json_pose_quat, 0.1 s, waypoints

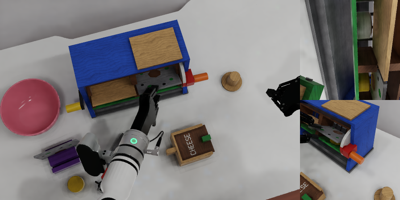R 340 -268 173, 51 43 -74, 65 -76 0, 0. L 426 -25 132, 71 -52 -46, 53 -2 85, 25. Camera 179 64 947, 28 -9 -96, -30 -95 0
{"right": {"position": [0.340, -0.268, 0.173], "rotation": [0.124, -0.876, -0.321, -0.337], "gripper": 0.000}, "left": {"position": [0.426, -0.025, 0.132], "rotation": [0.492, 0.696, 0.498, 0.162], "gripper": 0.025}}

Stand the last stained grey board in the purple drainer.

{"right": {"position": [0.340, -0.267, 0.172], "rotation": [0.124, -0.875, -0.322, -0.338]}, "left": {"position": [0.446, -0.042, 0.119], "rotation": [0.493, 0.696, 0.497, 0.160], "gripper": 0.026}}
